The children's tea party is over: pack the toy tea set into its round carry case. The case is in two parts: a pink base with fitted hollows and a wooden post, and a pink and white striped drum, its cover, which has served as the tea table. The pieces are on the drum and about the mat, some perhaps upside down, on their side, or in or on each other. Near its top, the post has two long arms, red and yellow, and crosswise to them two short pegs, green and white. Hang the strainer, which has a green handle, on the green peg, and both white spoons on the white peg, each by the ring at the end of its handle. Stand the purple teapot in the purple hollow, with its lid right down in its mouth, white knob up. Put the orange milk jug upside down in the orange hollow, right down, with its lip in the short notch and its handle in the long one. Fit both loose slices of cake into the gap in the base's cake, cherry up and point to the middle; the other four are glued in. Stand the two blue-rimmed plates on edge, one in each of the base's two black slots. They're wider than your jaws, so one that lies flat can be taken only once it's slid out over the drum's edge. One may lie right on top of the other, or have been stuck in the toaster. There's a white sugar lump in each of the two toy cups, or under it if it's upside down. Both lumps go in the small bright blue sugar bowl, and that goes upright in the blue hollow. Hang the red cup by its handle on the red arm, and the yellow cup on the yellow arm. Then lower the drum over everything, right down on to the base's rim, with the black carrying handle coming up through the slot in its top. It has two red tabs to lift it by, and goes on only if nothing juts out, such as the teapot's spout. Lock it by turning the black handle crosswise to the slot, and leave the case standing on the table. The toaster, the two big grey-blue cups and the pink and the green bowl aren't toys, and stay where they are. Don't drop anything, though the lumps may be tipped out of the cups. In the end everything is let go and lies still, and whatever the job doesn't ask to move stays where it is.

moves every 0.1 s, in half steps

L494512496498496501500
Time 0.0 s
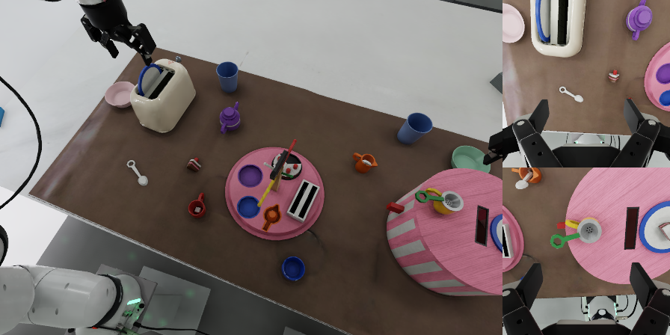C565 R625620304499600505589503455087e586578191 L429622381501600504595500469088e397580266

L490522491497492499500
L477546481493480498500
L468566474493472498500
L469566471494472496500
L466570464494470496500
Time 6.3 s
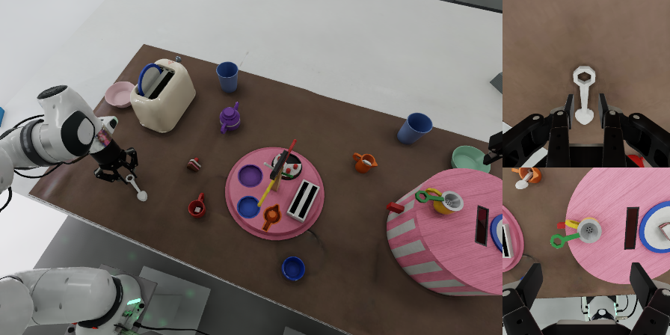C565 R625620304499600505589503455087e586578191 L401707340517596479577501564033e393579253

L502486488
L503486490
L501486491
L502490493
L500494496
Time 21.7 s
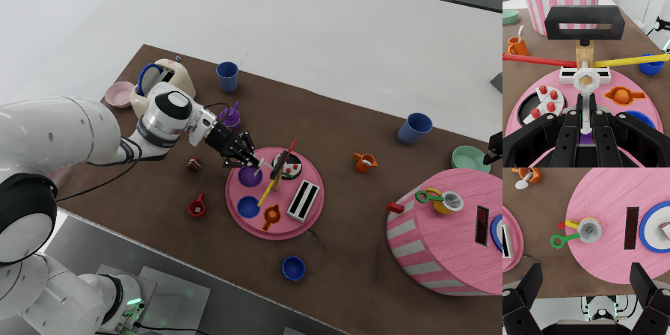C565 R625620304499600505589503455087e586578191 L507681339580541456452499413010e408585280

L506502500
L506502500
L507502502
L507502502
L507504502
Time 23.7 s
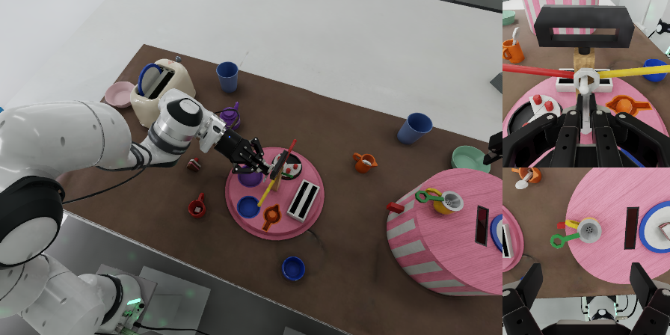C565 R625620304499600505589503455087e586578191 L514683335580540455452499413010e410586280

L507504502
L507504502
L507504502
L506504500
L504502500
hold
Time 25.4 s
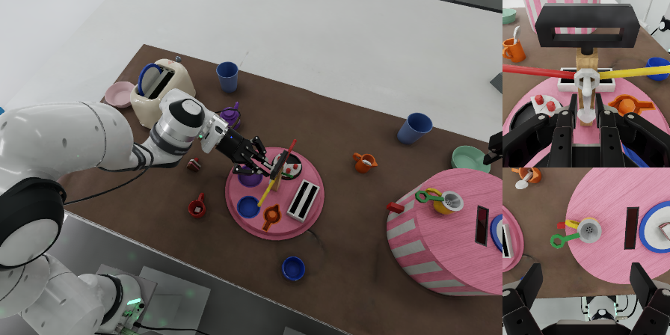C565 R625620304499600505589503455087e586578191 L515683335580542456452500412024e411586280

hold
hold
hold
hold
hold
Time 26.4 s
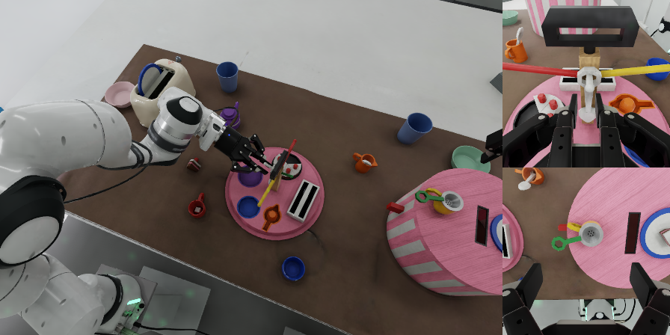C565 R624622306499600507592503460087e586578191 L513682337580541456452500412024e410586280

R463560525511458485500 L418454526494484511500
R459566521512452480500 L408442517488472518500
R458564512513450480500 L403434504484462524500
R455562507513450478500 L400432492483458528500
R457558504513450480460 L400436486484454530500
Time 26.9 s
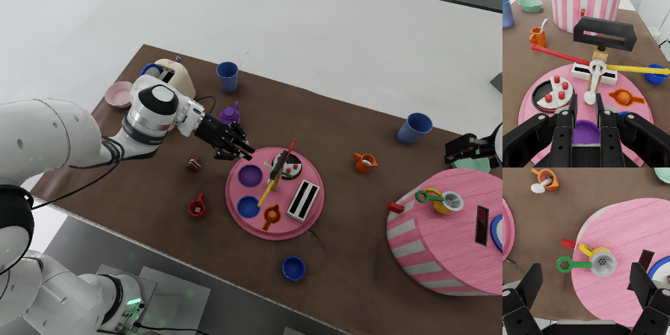C565 R617633315505599516599497489087e584578189 L500673345583545467469488406024e402582272

R458558504513450480460 L399440484482452531500
R459558505515450479460 L399444484482450531500
R462558506515450477460 L398448486482450531500
R462558506515448477477 L399450488484450530500
R460556507513448478482 L402452491484450530500
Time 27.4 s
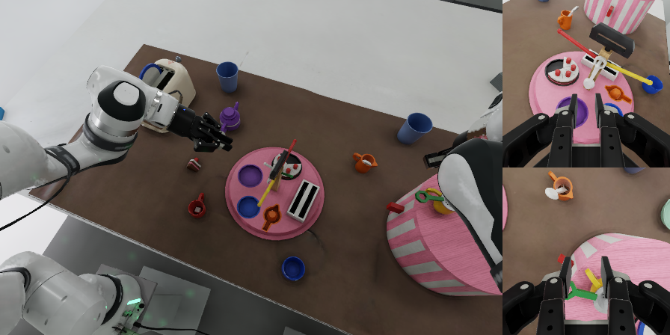C565 R609644321509596527597485519031e583577185 L485662346581556484500473404024e392579254

R460556507513448480500 L404454491484448530500
R460554507513450480500 L406456492485448532500
R459554510515450479500 L408458491485448532500
R459554510515450479500 L409458493485448532500
R457556511513448480500 L408458495485448532500
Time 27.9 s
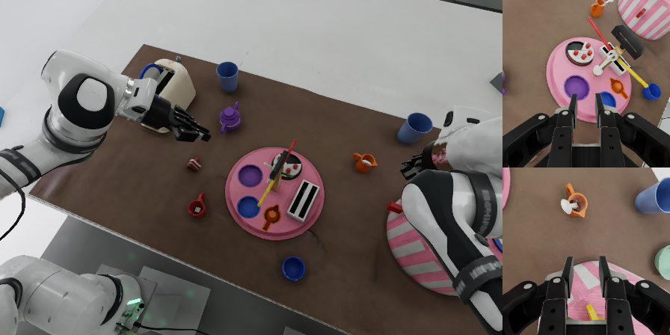C565 R602655327509592539584472546029e582577185 L471652348573569499533464413024e387581238

R458558512513448480500 L409460497485448532500
R457558517513450480500 L409458497485448532500
R457562521513450480500 L411456497484448530500
R462568528512454482500 L409452497484448530500
R468574534509460486500 L409450499485448532500
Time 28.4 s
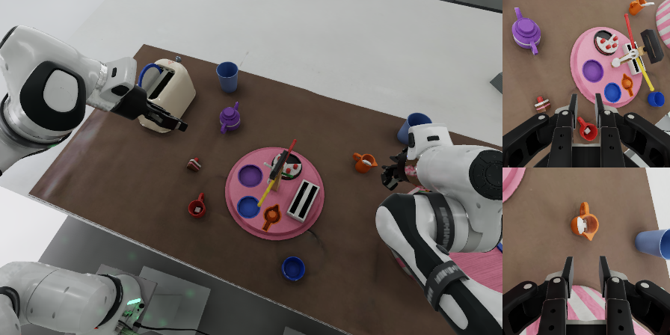C565 R594666331506587549562458566029e582578188 L456644350559580509562462432024e388583228

R479582540507472491500 L412450500485450532500
R487582544504484494500 L418454500486454529500
R492570540501490497500 L434464500490462523500
R495554532 L442472499492466523500
R497534529 L447476497491468521500
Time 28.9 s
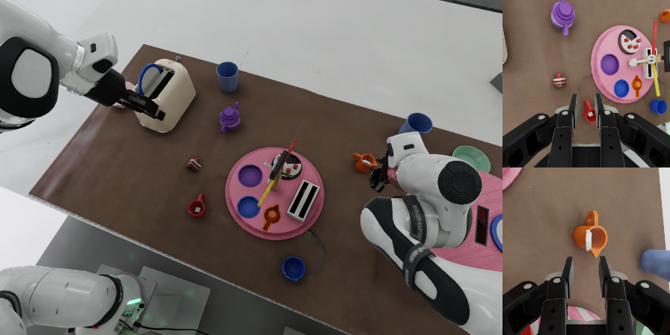C565 R593679337505586551554455571029e583580198 L444636352546588513580466451024e392584225

R497518525 L451478496493470520500
R496512523 L455480496495474519500
R495510521 L462484496496478517500
R496506517 L466488496498480516500
R495504515 L471490497498482516500
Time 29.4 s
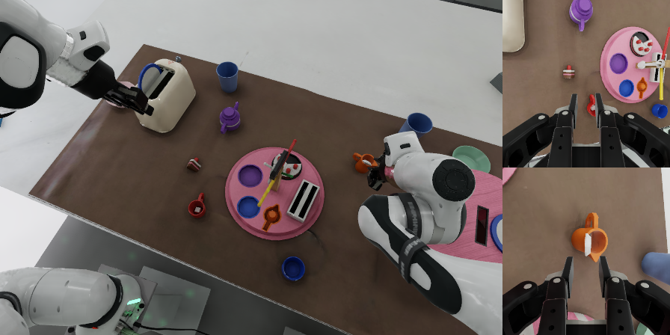C565 R593682339505586551554455571029e583580201 L438632352539591514587469462024e394584225

R496502512 L471492497497482514500
R495500510 L473492496497482514500
R495500510 L473492498497482514500
R495500510 L478496498499486513500
R495502510 L484500498500490511500
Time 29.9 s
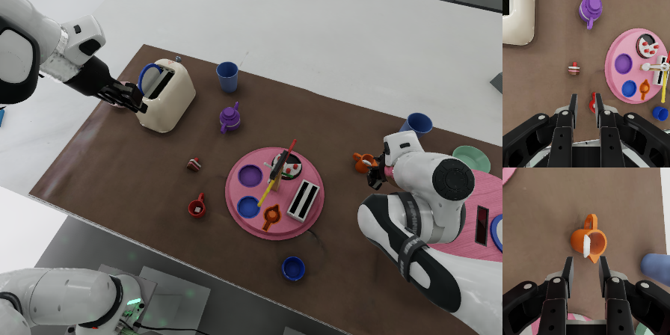C565 R593682340504586551553455571029e583581202 L436630352535593514590471468024e395584225

R497502508 L486502497500492511500
R498502505 L488504496499492509500
L488504498499492509500
L488504498499492509500
L490502497501494508500
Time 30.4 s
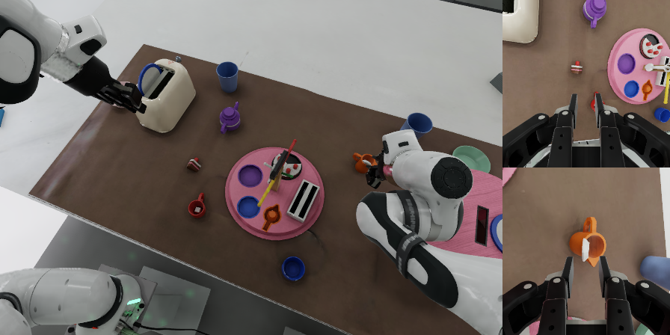C565 R592682341504586551553455571029e583581203 L435631352532593514591473470024e396584225

L495500498502496506500
L497498497
L498498494
L498498494
L498498494
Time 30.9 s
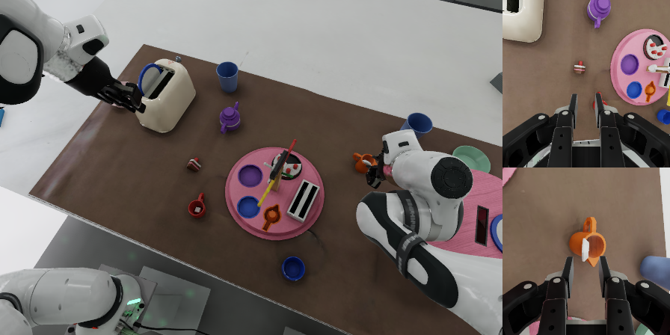C565 R592682341504586551553455571029e583581203 L434630352530594515592475471024e397584224

L499500496
L499502496
L499504496
L499506496
L499506498
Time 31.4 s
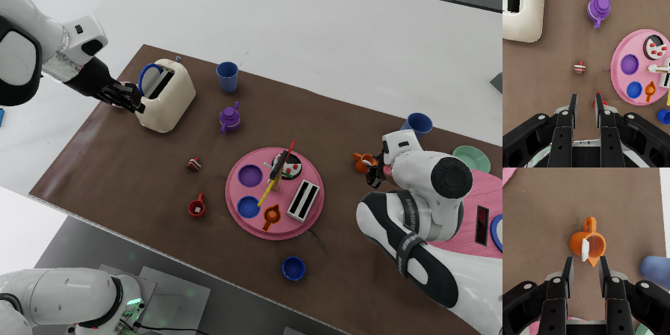C565 R592682341504586551553455571029e583581203 L434630352530594516592475471024e397584224

L499504498
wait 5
R500510504
R500520511
R500530517
R501538523
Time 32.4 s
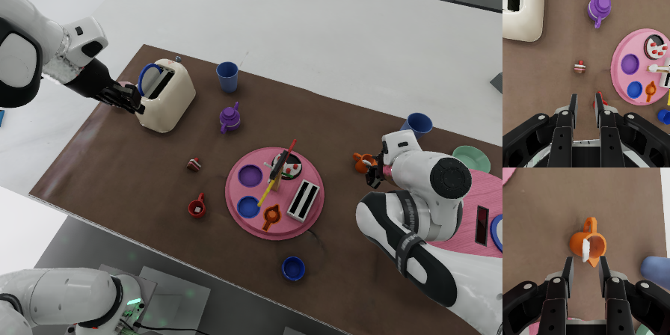C565 R592683341504586551553455572029e583581204 L434630351530594516592475471024e397585223

R501540525
R500536528
R502528527
R501524525
R503522525
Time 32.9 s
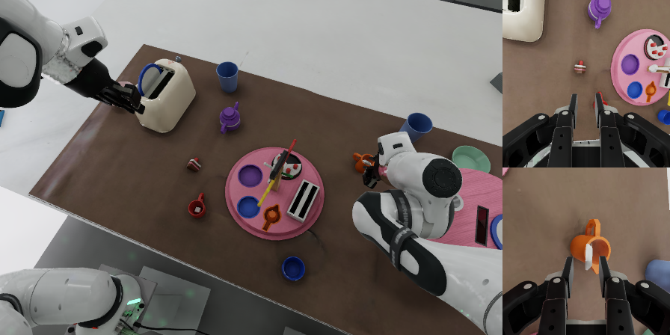C565 R592688343504586551553455572029e583583208 L434631352530594516592475471024e397585223

R503524525
R502522523
R504518520
R502514516
R501510514
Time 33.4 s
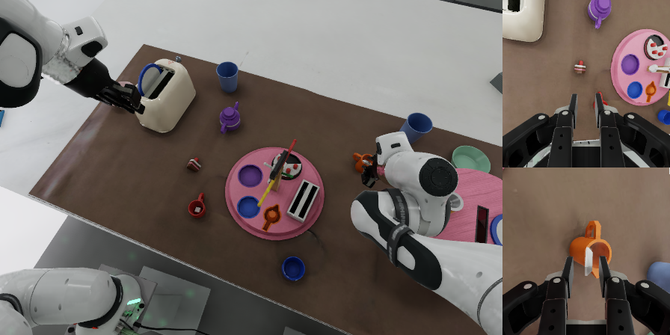C565 R592690344504586551553455572029e583584210 L434631352530594516592475471024e397585223

R503508514
R503508514
R503508512
R502508510
R502504506
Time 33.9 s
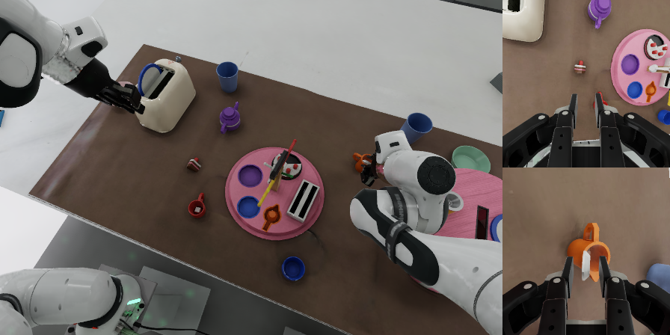C565 R593691346504586551553455572029e583584212 L434631352530594516592475471024e397585223

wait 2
R501498497
R500498496
R499498496
R499498496
R499498496
R499498496
R499498496
R499498496
R499498496
R499498496
R499498496
R500498496
R500498496
R500498496
R499498496
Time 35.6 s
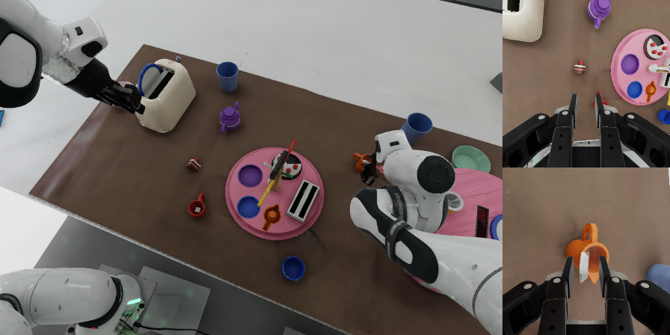C565 R593691346504586552553455571029e583585212 L434630351530594516592475471024e397585223

R499498496500500500471
R499500496500500500471
R500500496500500500473
R500502496500500500490
R500502496500500500493
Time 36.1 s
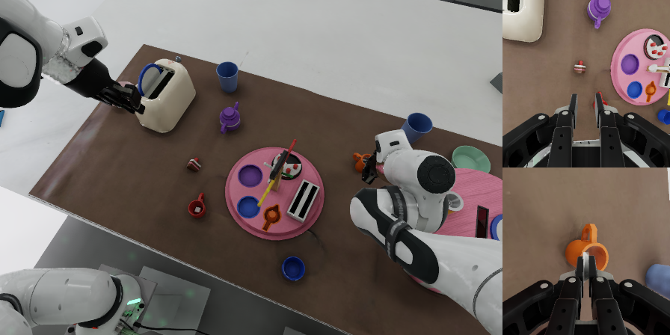C565 R593691346504586552553454571007e583585212 L434630351530594516592475471024e397585223

R500502496500500500493
R500502496500500500493
hold
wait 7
R499492498 L513504501497502497500
R499482498 L527506502495506493500
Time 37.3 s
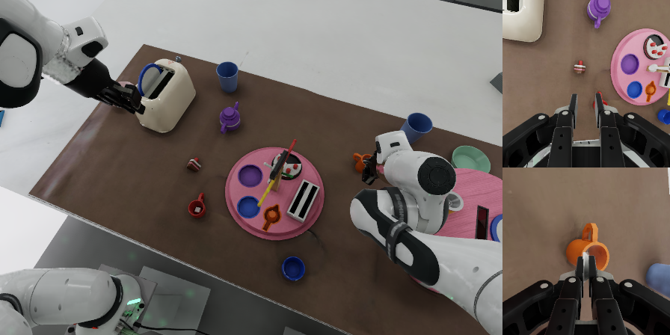C565 R593691346504585552553454571007e583584211 L435631351531594516592475470024e397584224

R496460495 L555512502492512484500
R493438492 L578520506489518477500
R491434488 L575522509487518479500
R490428487 L581524513487520477500
R490426487 L587522513486522475500
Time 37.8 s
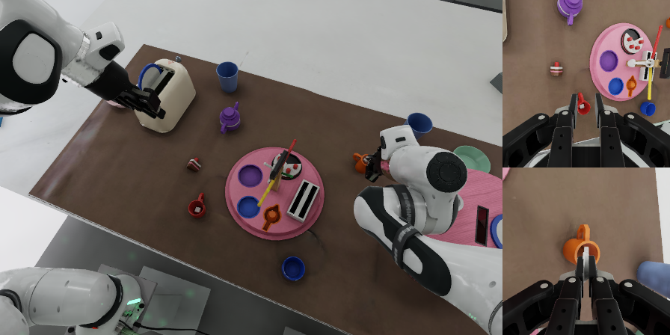C565 R592682345504585552553454571007e583582206 L447634350543590506585462464024e395583229

R491430488 L587518513486522475500
R492434490500498504493 L590514516486522475500
R491438493498494507493 L595512518485522474500
R491446495499492509493 L591510518488522475500
R491456499499488513493 L593512519487522473500
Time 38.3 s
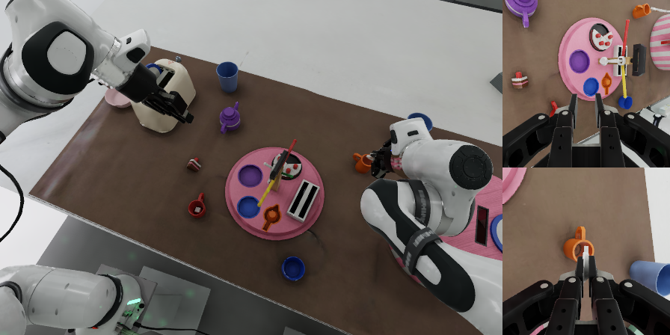C565 R590671342499585553553456573007e582580199 L464639350557582493572446457024e394580239

R488464503499482520493 L595512518487524473500
R490470506499480520493 L587510519488522475500
R489472511500478522493 L590512520485524474508
R488472513500476526493 L594510521485524472508
R489472515500476526493 L586508518485524474508
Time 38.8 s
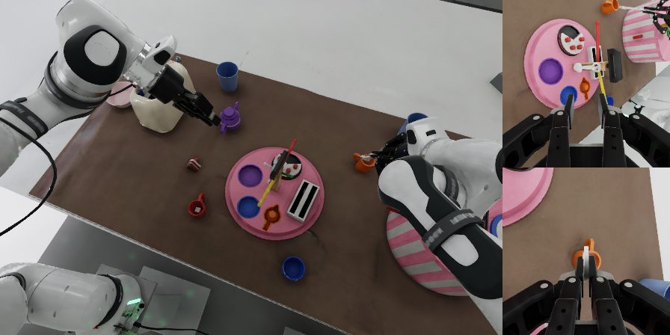C565 R588669340480584551548463580007e583579197 L480643351568571479556432453032e396579252

R491470516501476525493 L588510517485524472500
R490472519502474527493 L592508515485526472500
R489476521501476525493 L585506514485524474500
R492478523502476527493 L588506517485526472500
R491480527500474528493 L593506517484526470500
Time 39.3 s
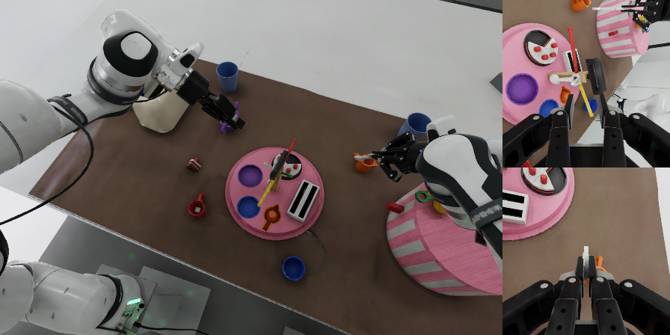C565 R586665338458578547541470586007e585579198 L495647351574557464538421452032e400581268

R493484531501476525493 L586506518486524471500
R496486534501476525493 L591508518486524471500
R494486535502474527493 L595506516486526469500
R495488532501476525493 L590504516486524471500
R497488531500474526493 L593504519486526469500
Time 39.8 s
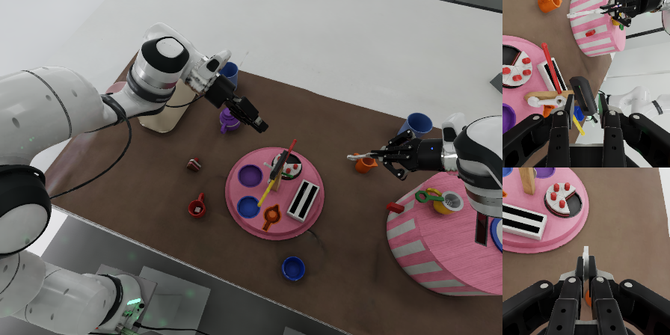C565 R584663337439569539531476592007e587581203 L511651350576542450519413455032e406587284

R497488531500474528493 L596504520486526469500
R497488531501474525493 L590502520486524469500
R499488530501474525493 L592504522485524467500
R498490529500474526493 L593504523485526467500
R498490529500476526493 L589502525485524467500
